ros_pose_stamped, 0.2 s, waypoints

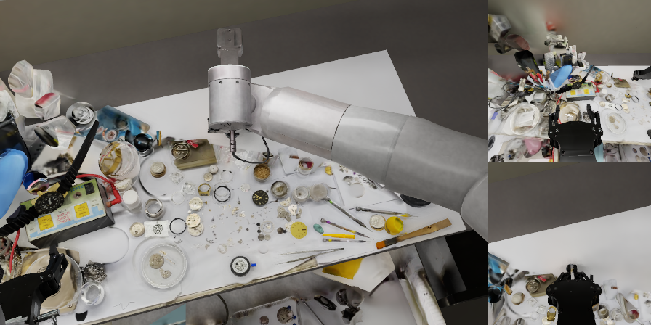R 591 -70 14, 28 -14 -95, -42 -91 1, 7. L 460 311 159, 81 -10 -58, -14 -99 -2, 70. Camera 194 105 847, 36 -18 -92, -45 -90 0
right_pose: {position: {x: 0.5912, y: -0.0700, z: 0.0141}, orientation: {x: 0.964, y: -0.214, z: 0.154, w: 0.037}}
right_gripper: {position: 0.0069}
left_pose: {position: {x: 0.4599, y: 0.3115, z: 0.1595}, orientation: {x: 0.887, y: -0.067, z: 0.456, w: 0.020}}
left_gripper: {position: 0.0700}

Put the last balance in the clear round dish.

right_pose: {position: {x: 0.5889, y: -0.0653, z: 0.0339}, orientation: {x: 0.964, y: -0.214, z: 0.154, w: 0.037}}
right_gripper: {position: 0.0000}
left_pose: {position: {x: 0.4599, y: 0.3115, z: 0.1595}, orientation: {x: 0.887, y: -0.067, z: 0.457, w: 0.020}}
